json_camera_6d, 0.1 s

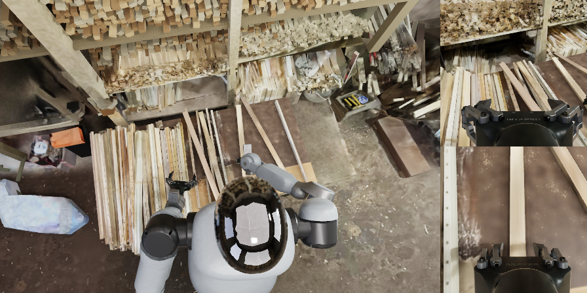R 138 74 1616, -1 -1 100, 100 -6 1, 55. L -175 122 1349, 8 -59 81, 100 9 -3, 102. Camera 1579, -1 -33 -94
{"right": {"position": [0.138, 0.074, 1.616], "rotation": [-0.059, -0.998, -0.014, 0.998, -0.059, 0.012], "gripper": 0.055}, "left": {"position": [-0.175, 0.122, 1.349], "rotation": [0.061, -0.804, -0.591, 0.995, 0.094, -0.025], "gripper": 0.102}}

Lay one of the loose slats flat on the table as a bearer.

{"right": {"position": [0.139, 0.076, 1.622], "rotation": [-0.061, -0.998, -0.015, 0.998, -0.061, 0.012], "gripper": 0.054}, "left": {"position": [-0.175, 0.122, 1.349], "rotation": [0.061, -0.804, -0.591, 0.995, 0.094, -0.025], "gripper": 0.102}}
